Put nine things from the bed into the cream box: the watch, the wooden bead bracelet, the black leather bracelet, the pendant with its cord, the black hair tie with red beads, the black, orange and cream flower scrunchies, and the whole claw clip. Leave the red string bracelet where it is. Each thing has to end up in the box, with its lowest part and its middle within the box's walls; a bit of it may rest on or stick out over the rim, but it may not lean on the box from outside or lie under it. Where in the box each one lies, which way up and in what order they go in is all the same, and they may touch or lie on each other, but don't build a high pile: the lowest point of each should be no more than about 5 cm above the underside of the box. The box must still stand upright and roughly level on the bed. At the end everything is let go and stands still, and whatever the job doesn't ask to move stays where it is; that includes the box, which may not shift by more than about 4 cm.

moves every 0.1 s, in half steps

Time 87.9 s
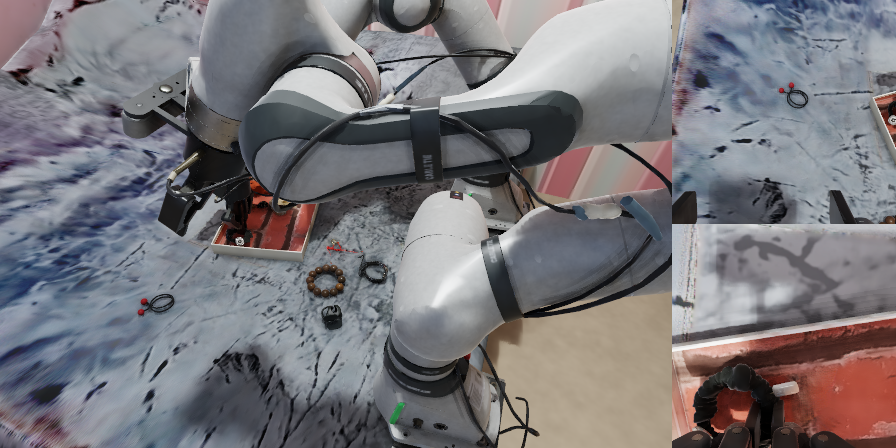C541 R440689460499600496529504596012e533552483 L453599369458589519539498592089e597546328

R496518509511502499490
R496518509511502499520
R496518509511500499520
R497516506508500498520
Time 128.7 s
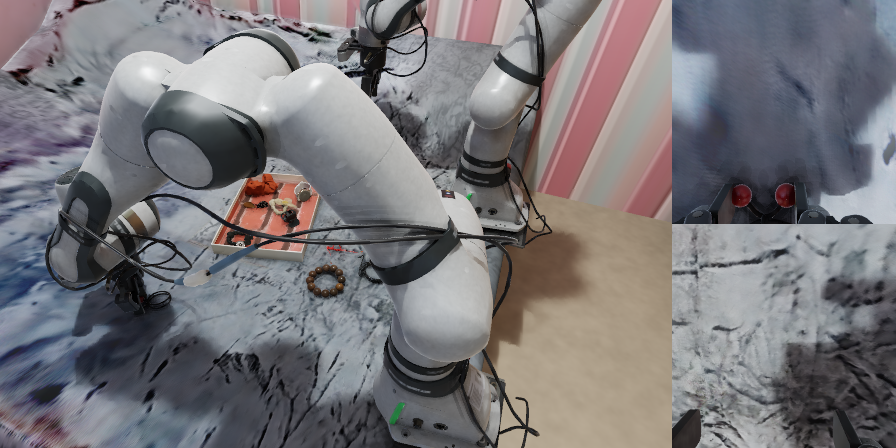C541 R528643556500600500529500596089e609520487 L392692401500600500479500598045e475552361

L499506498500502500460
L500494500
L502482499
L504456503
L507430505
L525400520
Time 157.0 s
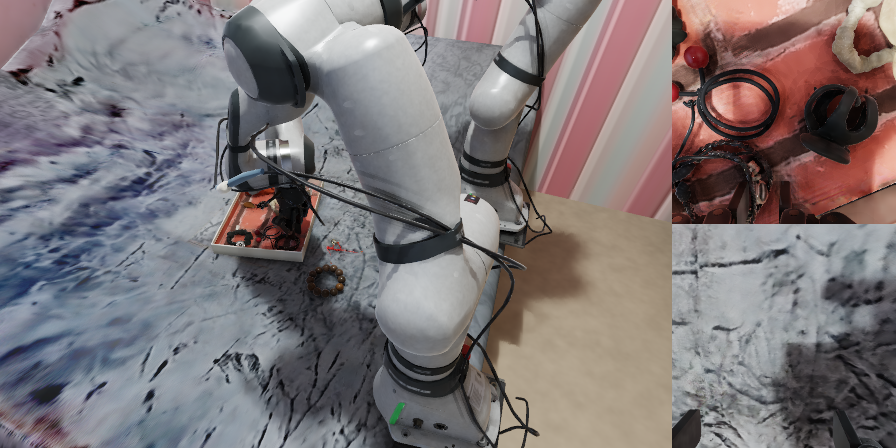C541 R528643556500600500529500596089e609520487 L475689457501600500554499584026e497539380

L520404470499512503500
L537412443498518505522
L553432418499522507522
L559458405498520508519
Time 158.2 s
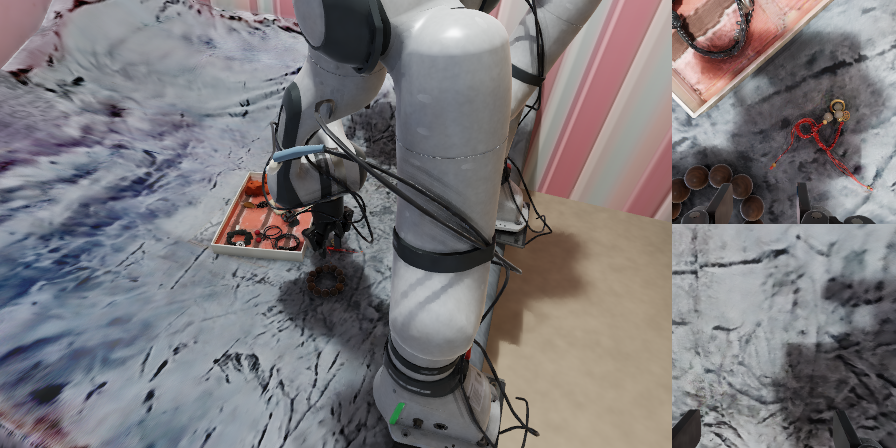C541 R528643556500600500529500596089e609520487 L501682433505600498576498565048e520524368

L520500450503512510500
L513498461505510509500
L508496468505508509500
L502498474505506509500
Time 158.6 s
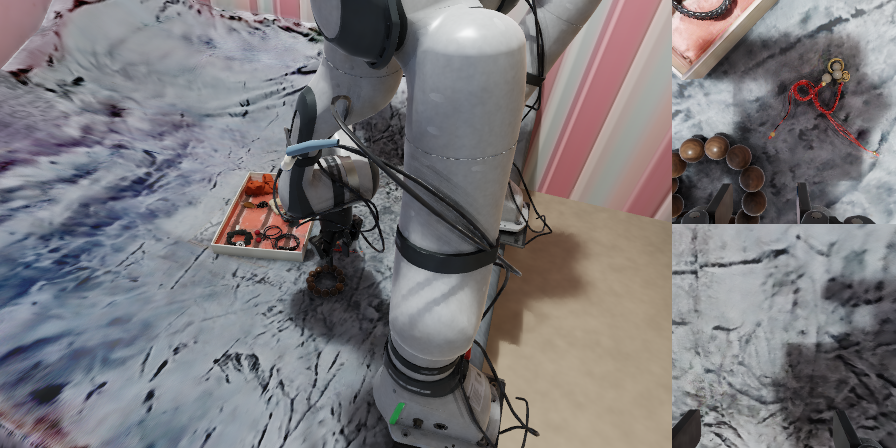C541 R528643556500600500529500596089e609520487 L505683428504600498579498561048e524523367

L499500478505504509500
L498504480505502509500
L497506483505502509500
L497506483505502509500
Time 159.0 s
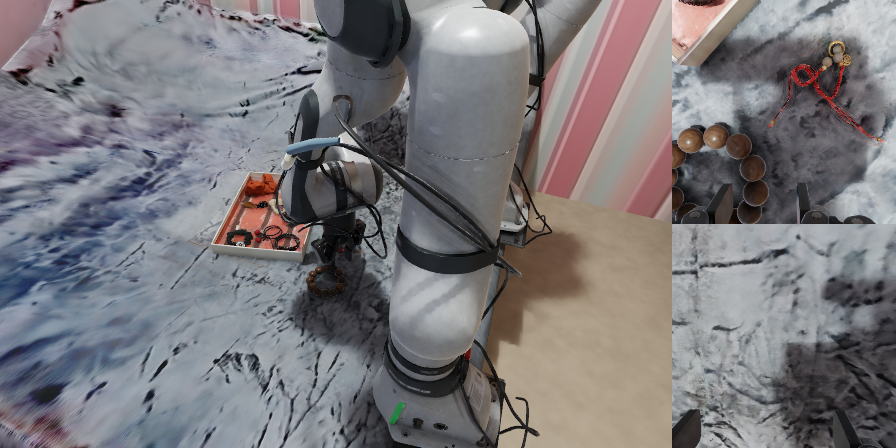C541 R528643556500600500529500596089e609520487 L506684426503600498581499559048e524523367

L498506488504500507500
L498504492506498506500
L498502497505496504500
L497500499505496504500
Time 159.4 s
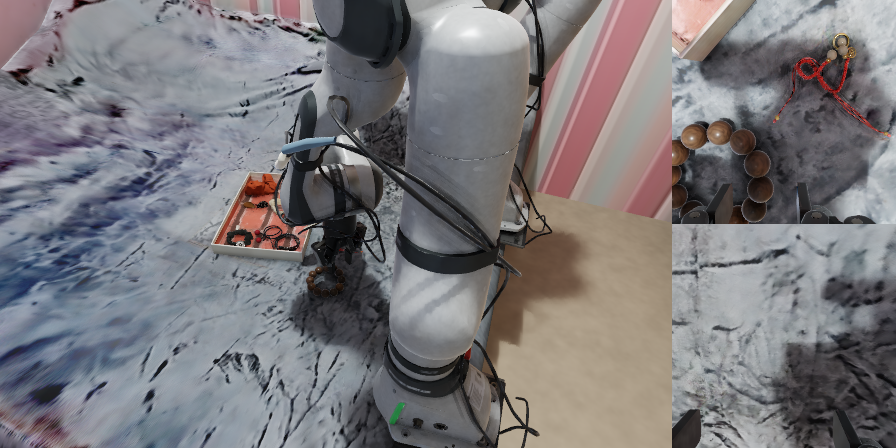C541 R528643556500600500529500596089e609520487 L506684424502600498581500558048e524523367

L497500499505496504500
L497500499505496504500
L496510500507494505500
L495520498508492507500
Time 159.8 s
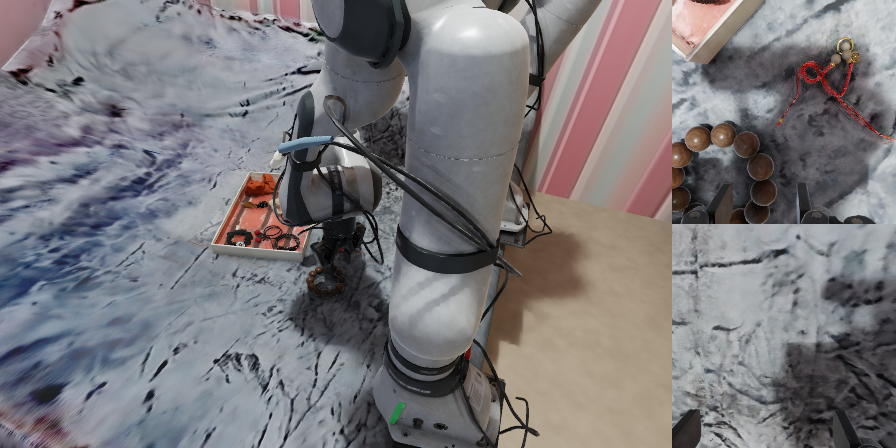C541 R528643556500600500529500596089e609520487 L505685424500600499580501559048e523523367

L499530498507494505500
L505538502505494502500
L509538504
L508534510
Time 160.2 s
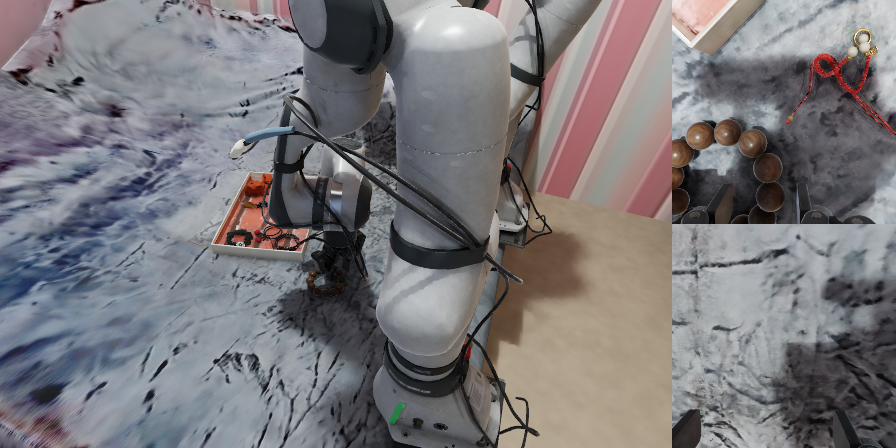C541 R528643556500600500529500596089e609520487 L504689422497600502579501561048e518525369

L503524514
L500518516
L498512517
L497506515
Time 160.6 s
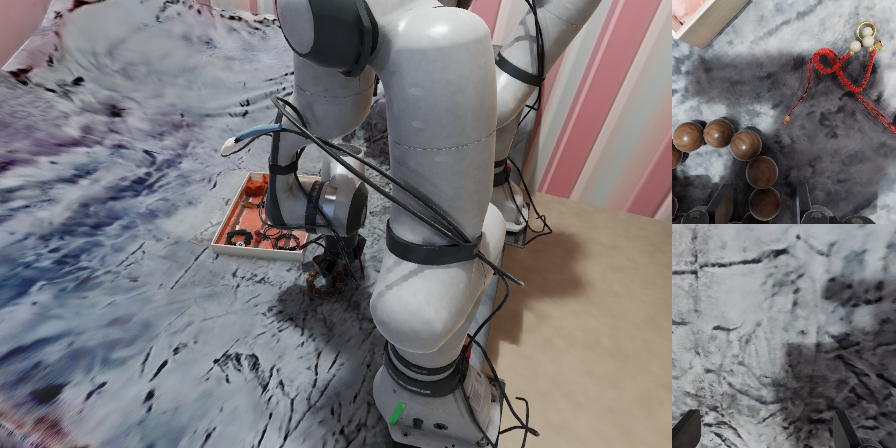C541 R528643556500600500529500596089e609520487 L505692422498600501579501561048e515527372

L497504515502500499486
L498500513502500499486
L498500513502500499476
L497500511502500499486
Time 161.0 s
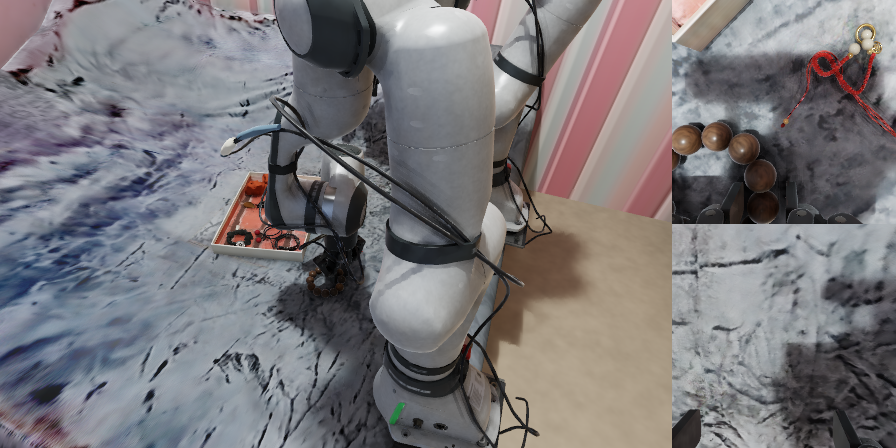C541 R528643556500600500529500596089e609520487 L505692423498600502579501561028e514527372

L499500510502500499467
L499500507502500499477
L500502504500500500479
L501502502500500500479
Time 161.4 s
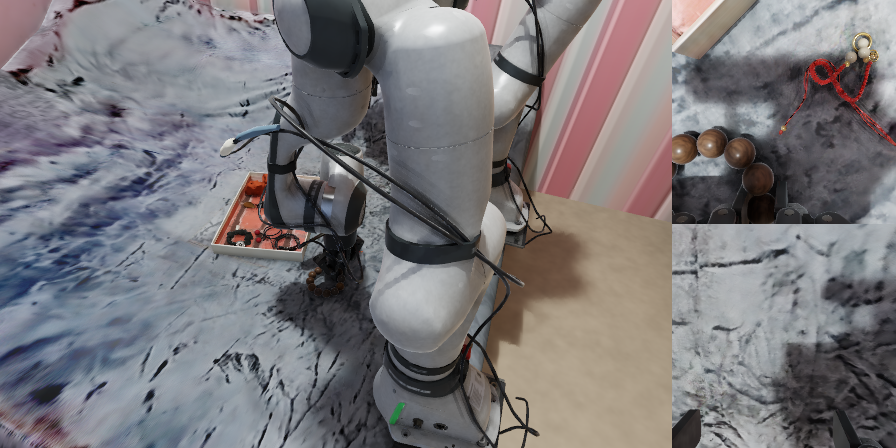C541 R528643556500600500529500596089e609520487 L505692424498600502579500561021e514527373

L503490501500500500479
L502476499
L498450501
L490428494
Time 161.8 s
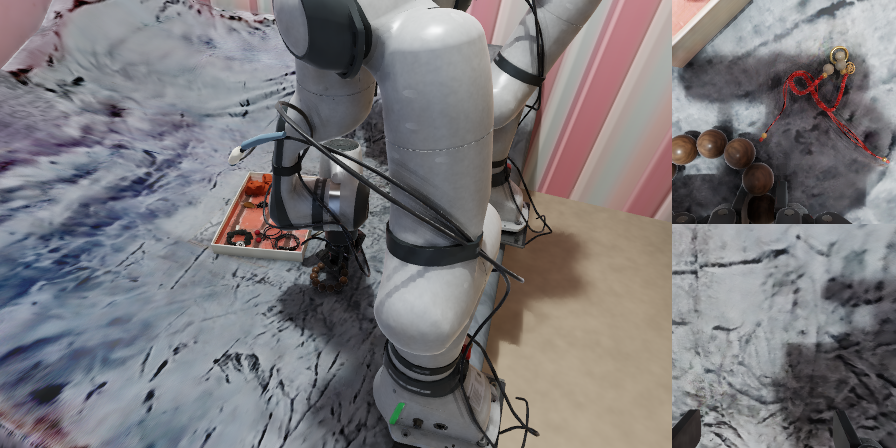C541 R528643556500600500529500596089e609520487 L507690429502600505578496563021e516526371

L466404492497504506490
L449388490492506511490e700456439
L451406482492506514490e677466452
L461428478492506514490e644478463
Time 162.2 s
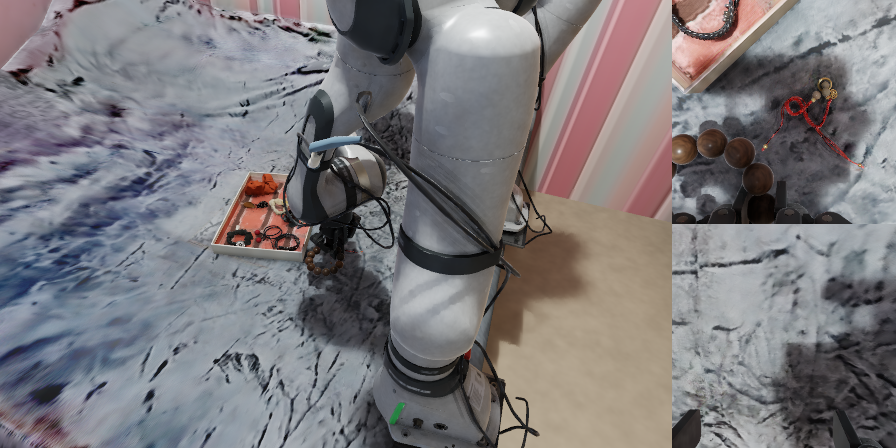C541 R528643556500600500529500596089e609520487 L504681431503600506577494563021e527522366

L473452476492506511490
L484476475492506507490
L488490475493504504490
L491496475492502502490
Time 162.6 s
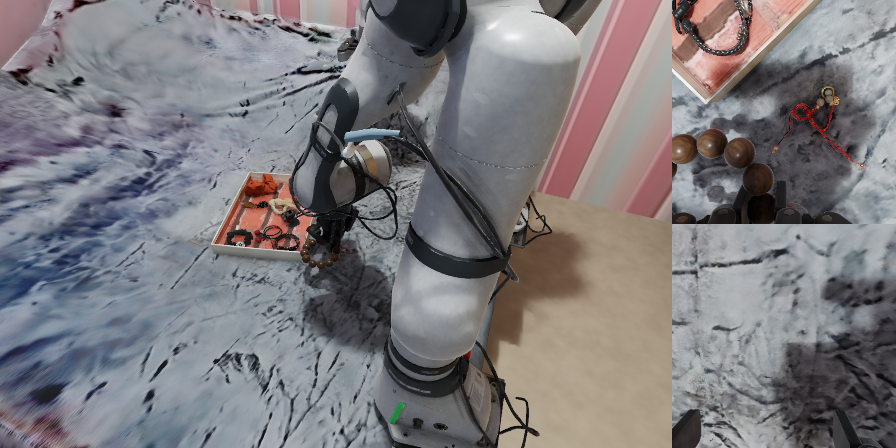C541 R528643556500600500529500596089e609520487 L501675431499600505578498562021e537521364

L494496476494502501490
L493494479495502503490
L494494485
L497494490
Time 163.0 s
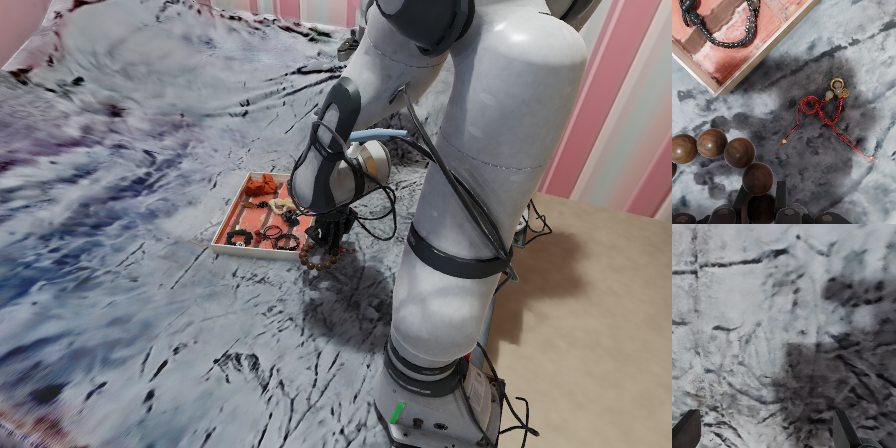C541 R528643556500600500529500596089e609520487 L501675429499600503579499561021e539520363

L499498494
hold
hold
hold
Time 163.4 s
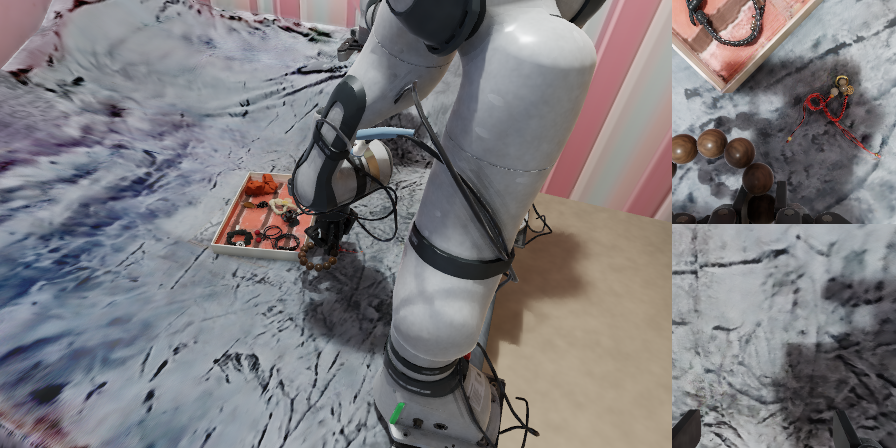C541 R528643556500600500529500596089e609520487 L500674428498600502579501561021e541520363

L502502503
L502502503
L502502503
L502502503
L502502503
L502502503
L502502503
L502502503
L502502503
L502502503
L500502504
L500500504
L498500505
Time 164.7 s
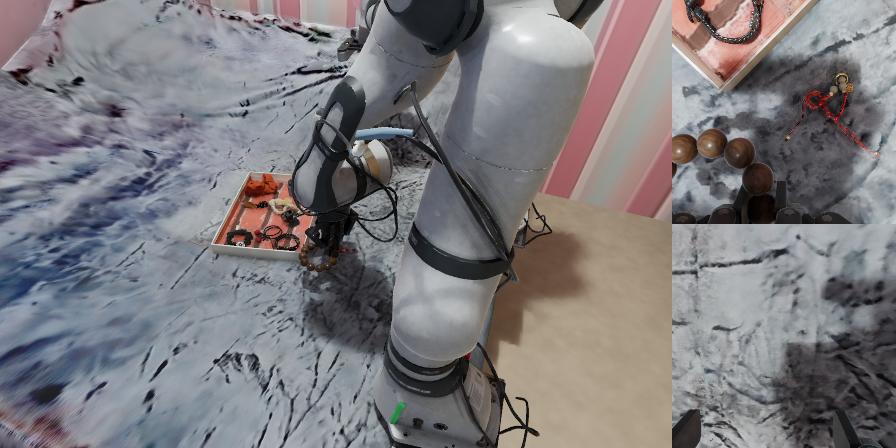C541 R528643556500600500529500596089e609520487 L501675428498600502579500561021e540520363

L498498505
L498498505
L497498504
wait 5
L486498517500506500490
L470496533500512500490
L450494550499520498490
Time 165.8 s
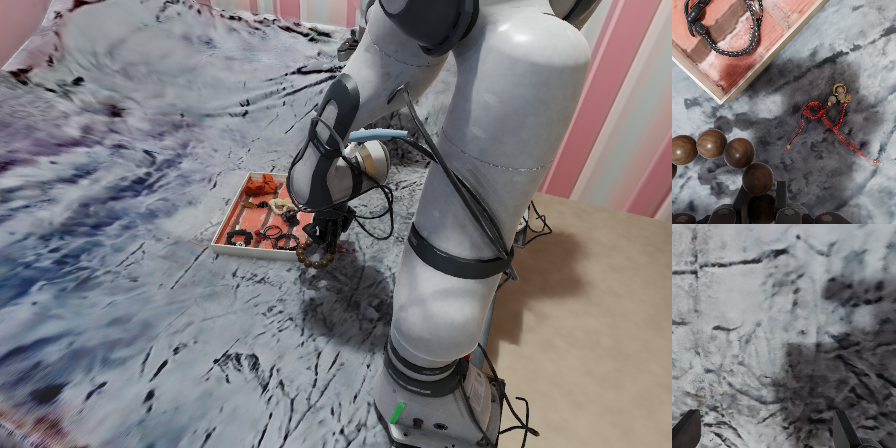C541 R528643556500600500529500596089e609520487 L498674431497600503581501559021e538521363

L439496563498524497490
L442498564497522495490
L443500566496522493490
L440500565494524494490
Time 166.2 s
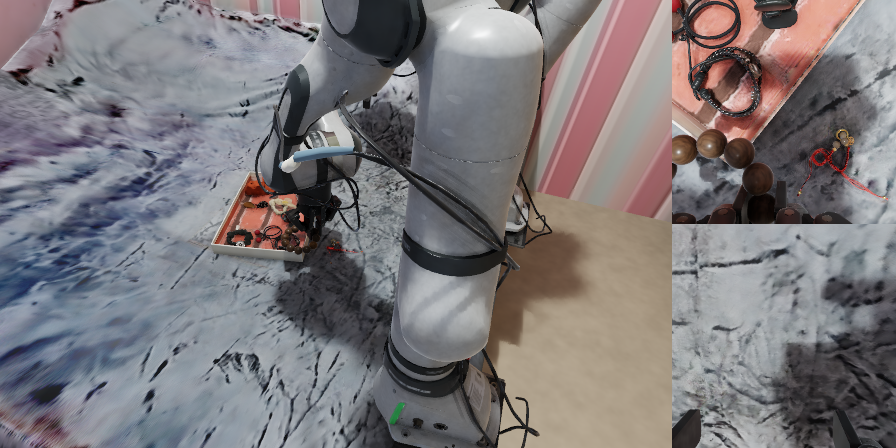C541 R528643556500600500529500596089e609520487 L489672440497600504587501549021e525522365

L437500567494526494490
L433498569494528497490
L432498572494528497490
L432498572494530497490
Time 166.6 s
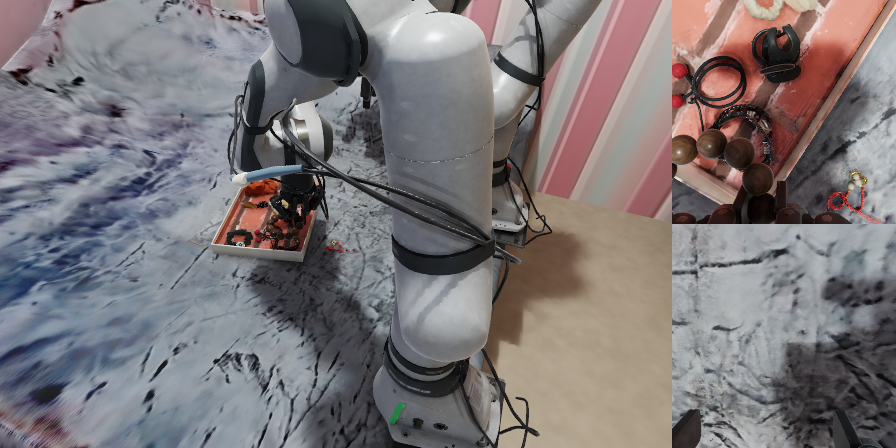C541 R528643556500600500529500596089e609520487 L479671450498600504592500539021e511526367

L432500572494532497490
L430502571492534498490
L428506572492536498490
L428516572493536499490
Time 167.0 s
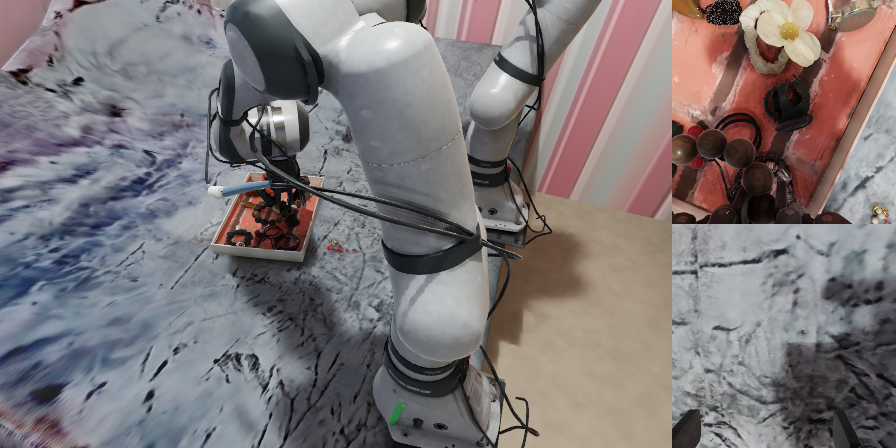C541 R528643556500600500529500596089e609520487 L469671461500600503596499527021e500533370

L428524572493536499490
L429532569493534499490
L436548563493534499490
L445558553495532498490
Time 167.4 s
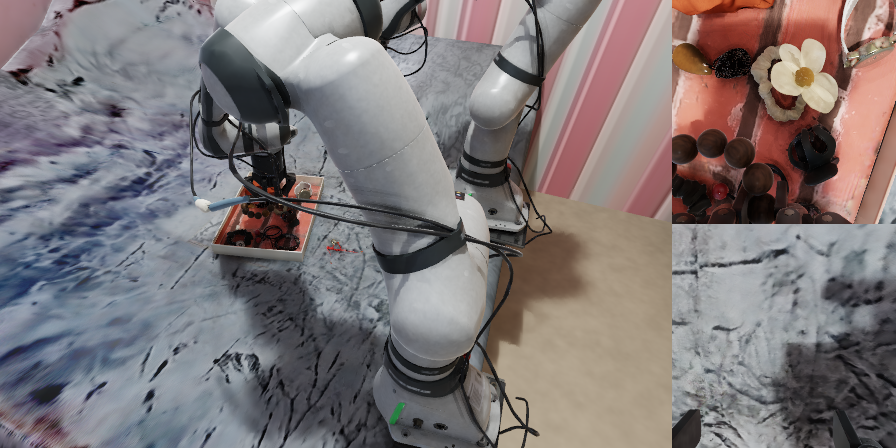C541 R528643556500600500529500596089e609520487 L461674469500600503599499515021e492540375

L455560543493528499490
L466546530494522501490
L474538519495516503490
L479530512495512503490
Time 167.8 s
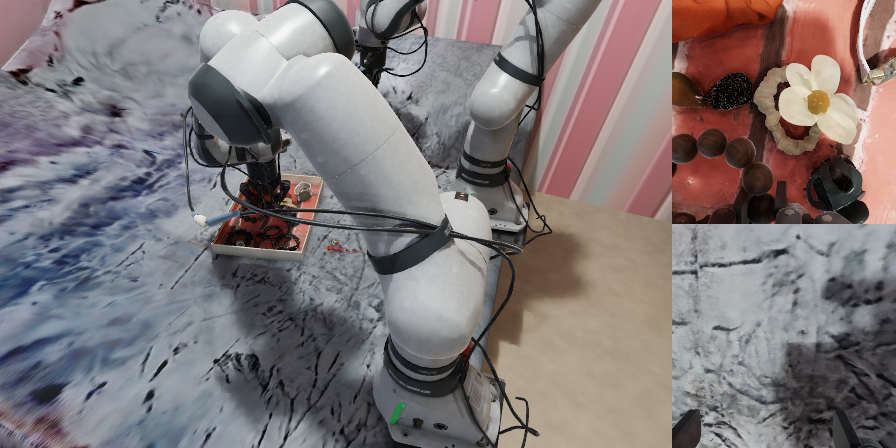C541 R528643556500600500529500596089e609520487 L457684475503600503600497507021e484550380

L482524505494510506490
L484520504496510505490
L486516503496510505490
L486508503496508505490
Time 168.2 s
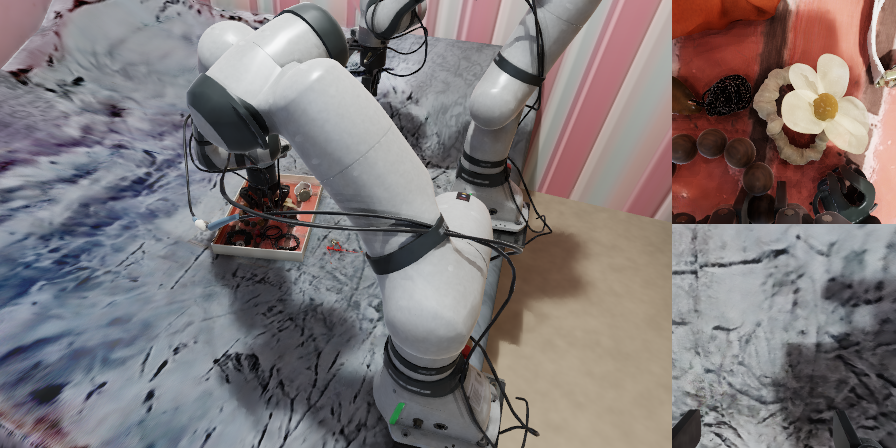C541 R528643556500600500529500596089e609520487 L456688475503600502600497506021e483553382

L486508503496508505490
L488508502497508506490
L487510501497508506490
L488510500497508506490
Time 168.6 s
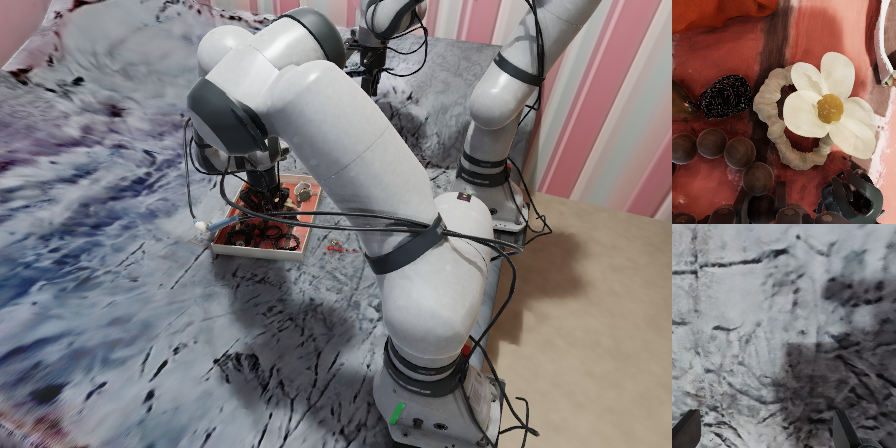C541 R528643556500600500529500596089e609520487 L456690475503600501600497505021e482554383

L488504502498508505490
L489498504498506505490
L490498503498506505490
L490498503498506505490
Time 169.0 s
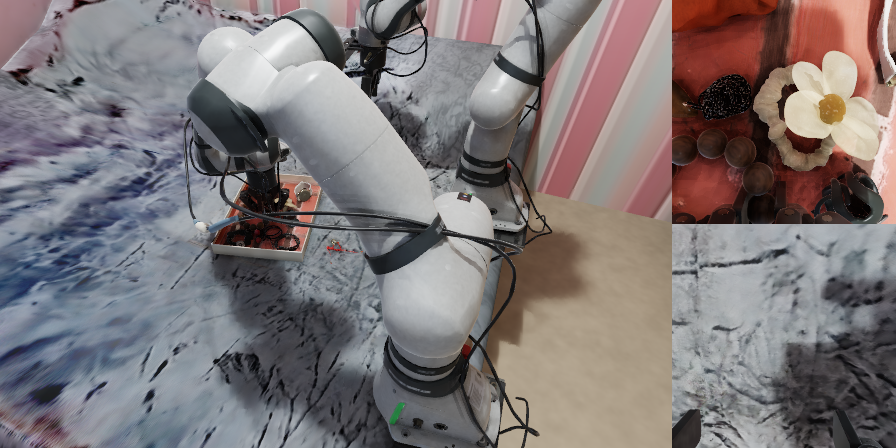C541 R528643556500600500529500596089e609520487 L455691475503600501600497505021e482555383

L490498503498506505518
L492498502499506503518
L494498501499504503518
L496498500498502501510e507496505
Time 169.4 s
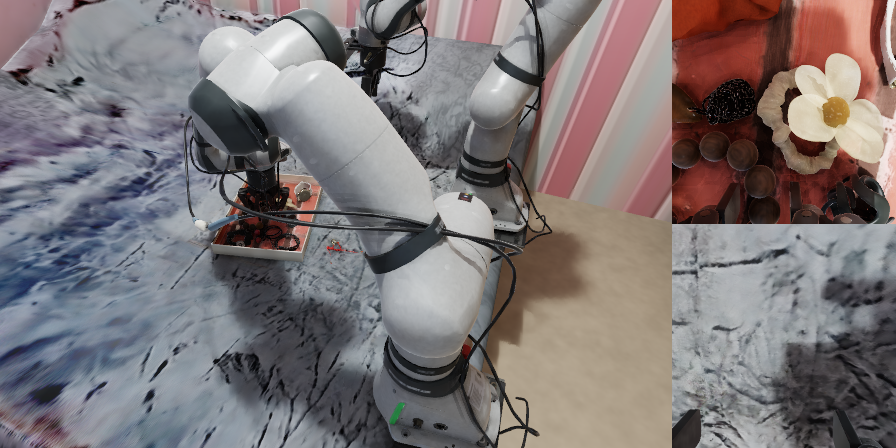C541 R528643556500600500529500596089e609520487 L454691476501600501600499503038e482555384

hold
hold
L503498498
L504496495
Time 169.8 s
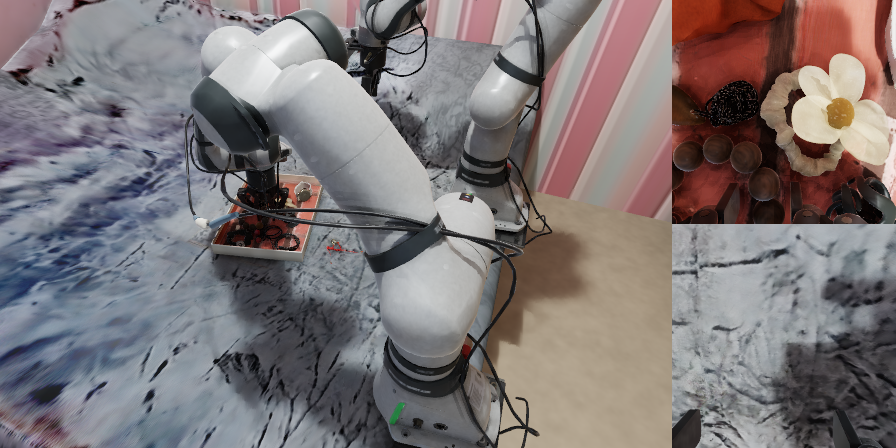C541 R528643556500600500529500596089e609520487 L454691476500600500600500502039e483555384

L504496495
L503496496
L503496496
L503496496
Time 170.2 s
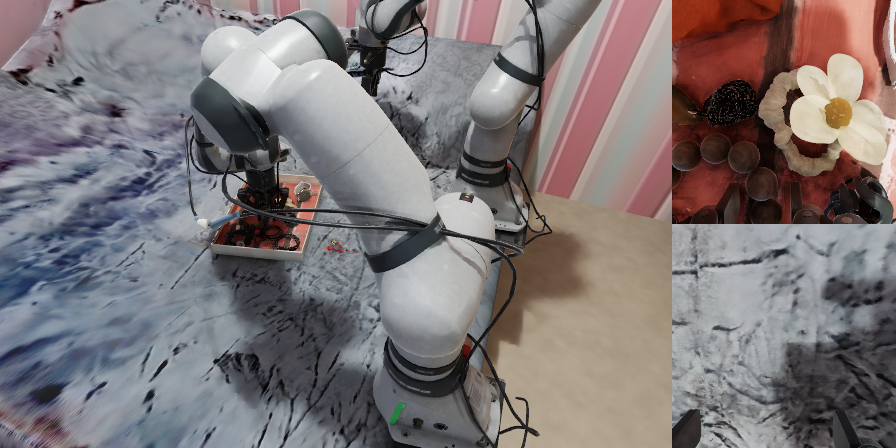C541 R528643556500600500529500596089e609520487 L454691476501600500600499503039e483555384

L500496496
L500496496
L500496496
L500496496
L500496496
L502498495
L503500496
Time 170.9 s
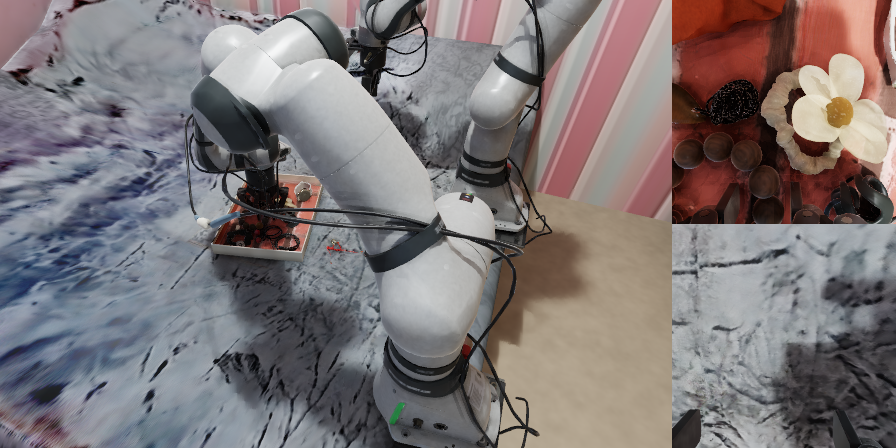C541 R528643556500600500529500596089e609520487 L454690476501600500600499503039e483555384

L503500496
L503502498
hold
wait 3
L500474500
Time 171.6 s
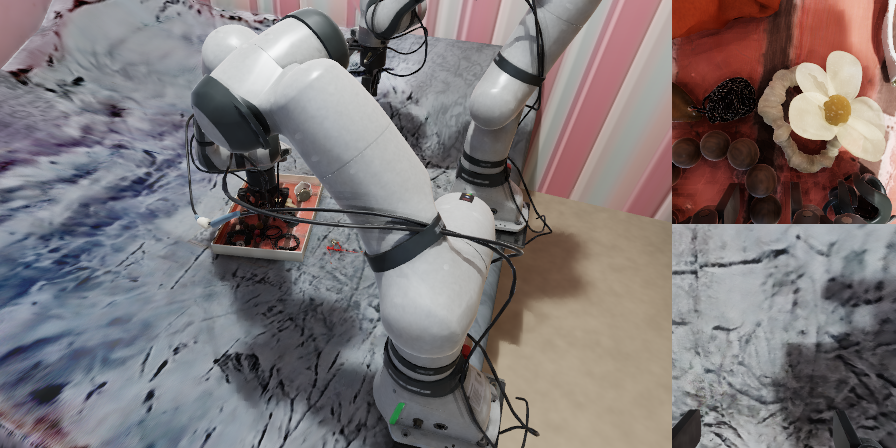C541 R528643556500600500529500596089e609520487 L454691476501600500600499503039e483554384

L500450500
L499408498
L503374496
L509356470500502500540
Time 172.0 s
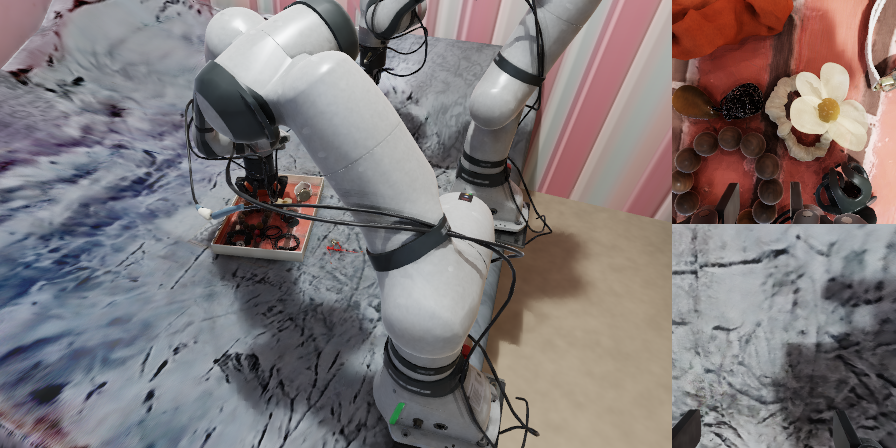C541 R528643556500600500529500596089e609520487 L454682477501600500600499503039e486550383

L512350443501502502540
L518366405501502502540
L523382377501502502537
L528400356498502501527
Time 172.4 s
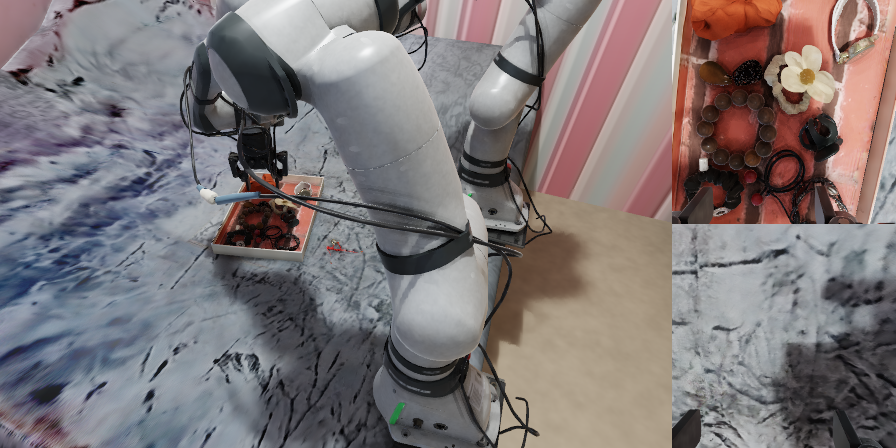C541 R528643556500600500529500596089e609520487 L456659467502600502600497503076e498535371

L529410347497502504517
L528414345498502505507
L527414346498502508500
L520416351497502511500
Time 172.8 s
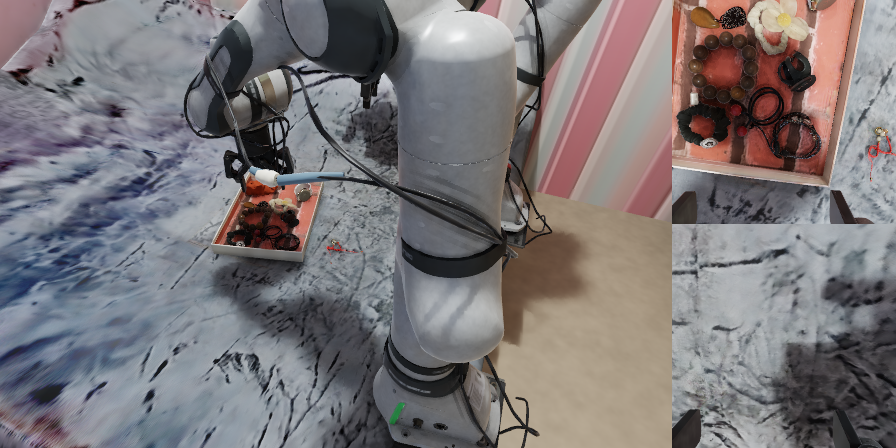C541 R528643556500600500529500596089e609520487 L461649450506600503600493503089e517523363

L519418357493502513500
L515428379493502513500e689492487
L513436399495502512500e651504483
L509458438498502508500
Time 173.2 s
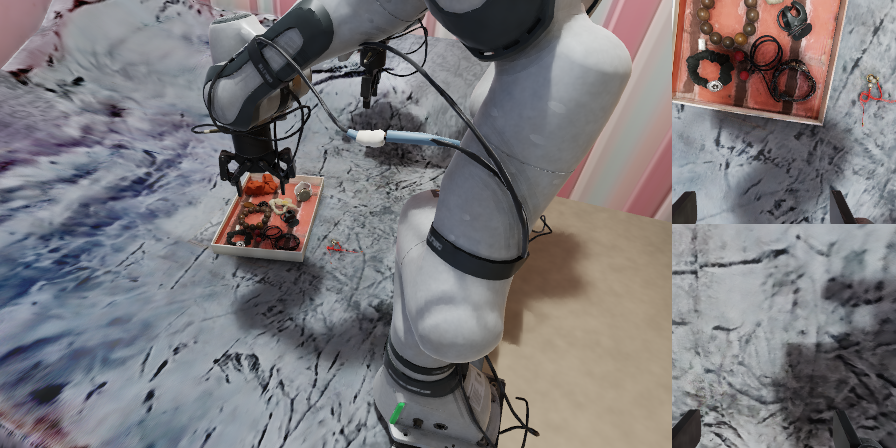C541 R528643556500600500529500596089e609520487 L464638431503600501600497503089e546520361

L506478469
L503494489
hold
L500504504
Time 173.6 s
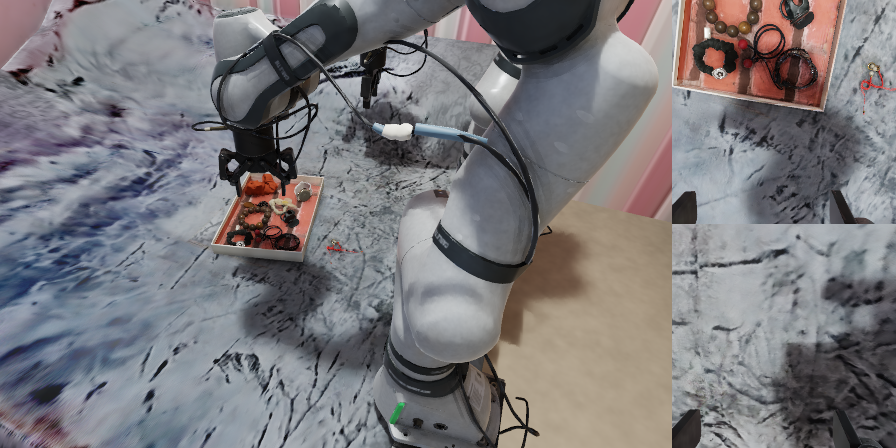C541 R528643556500600500529500596089e609520487 L464635426500600501600500504089e553521360

L499504507
L499504507
L499504507
L499504507
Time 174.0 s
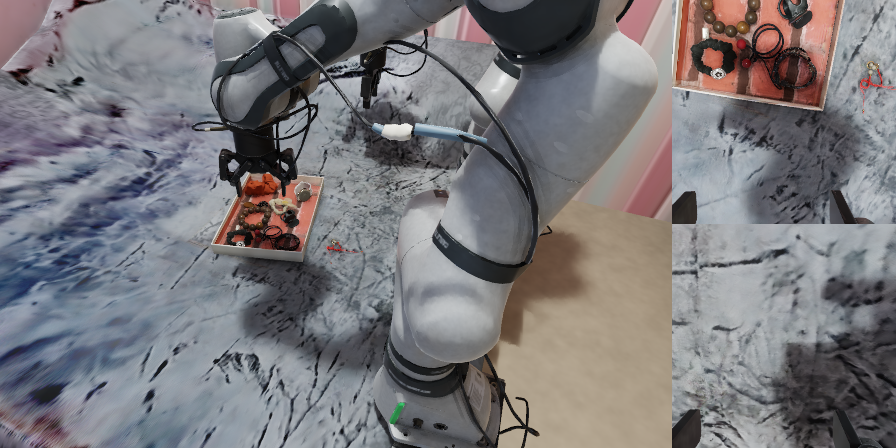C541 R528643556500600500529500596089e609520487 L465635426500600501600500503089e553521360

L498502508
L498500508
L497498506
L497498506
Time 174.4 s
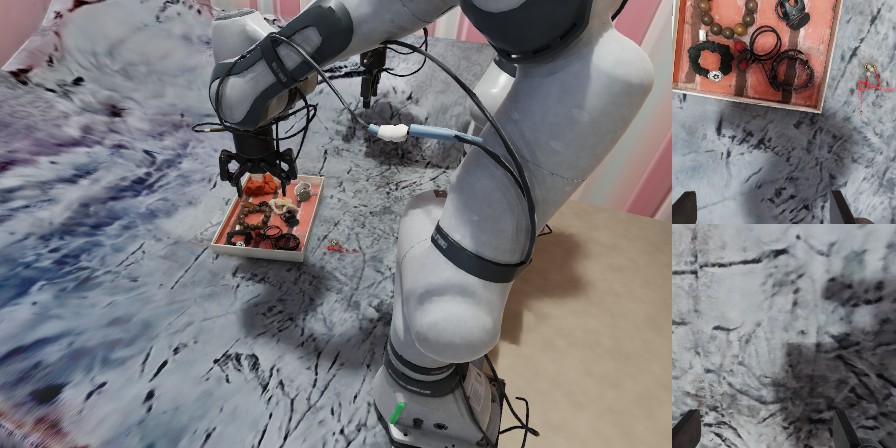C541 R528643556500600500529500596089e609520487 L465636427501600501600499502089e552521360

L497498502
hold
hold
L498500497
L498500497
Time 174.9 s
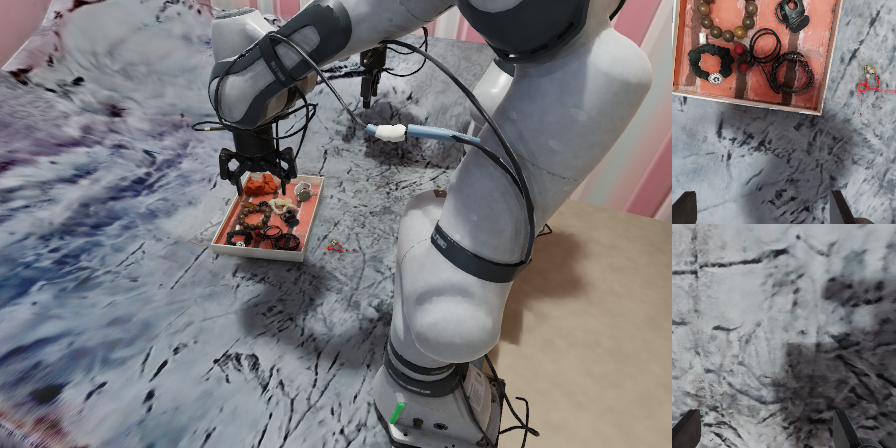C541 R528643556500600500529500596089e609520487 L465635428501600501600499502089e551521360

L498500497
hold
hold
hold
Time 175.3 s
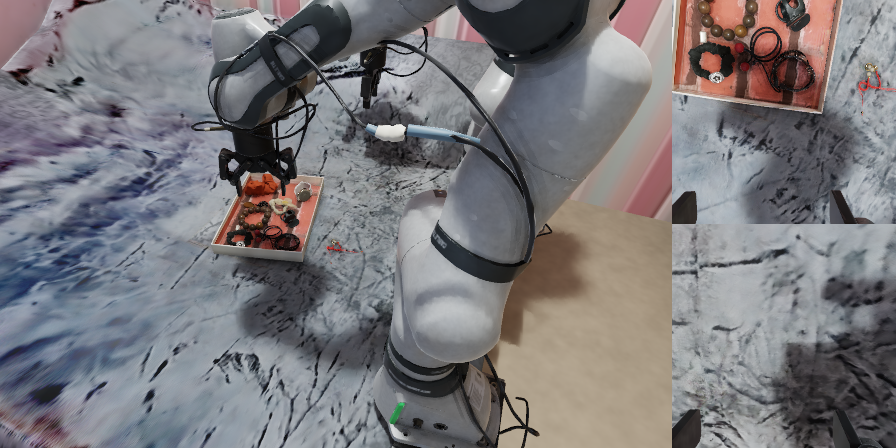C541 R528643556500600500529500596089e609520487 L464635427501600501600499502089e551521360

hold
hold
hold
hold
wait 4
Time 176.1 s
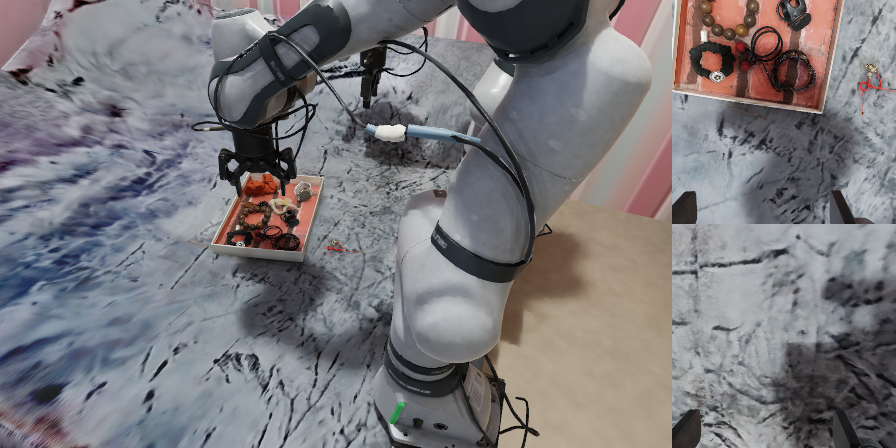C541 R528643556500600500529500596089e609520487 L464635427501600501600499502089e551521360

hold
hold
hold
hold
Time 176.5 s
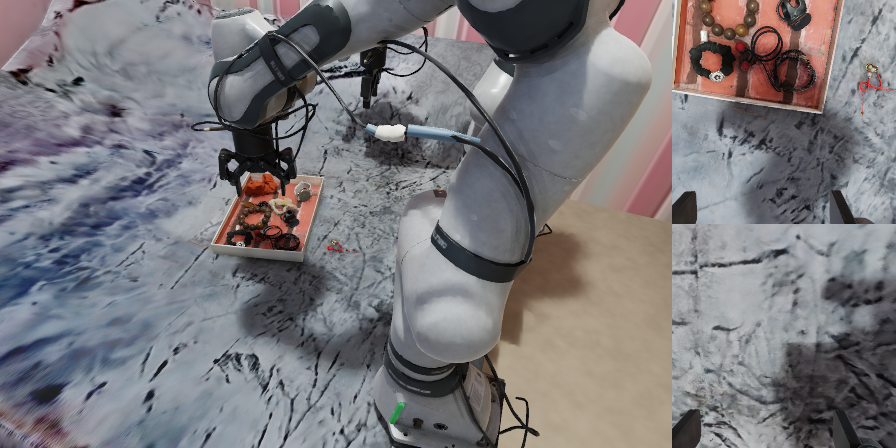C541 R528643556500600500529500596089e609520487 L464635427501600501600499502089e551521360

hold
hold
hold
hold
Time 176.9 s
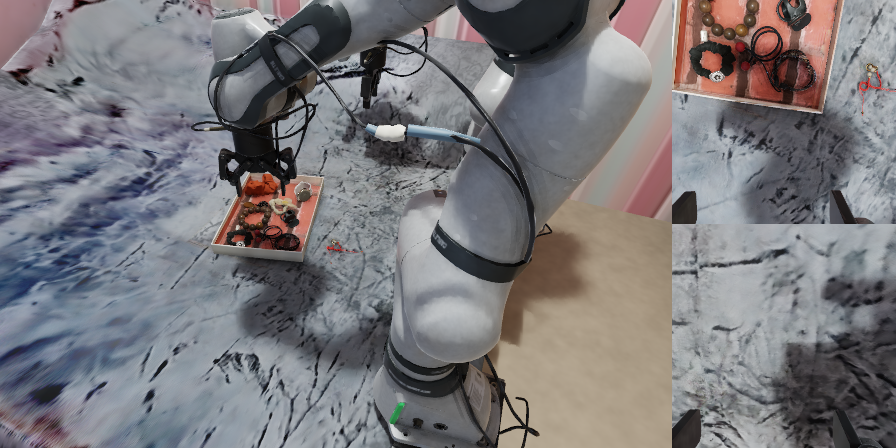C541 R528643556500600500529500596089e609520487 L464635427501600501600499502089e551521360

done
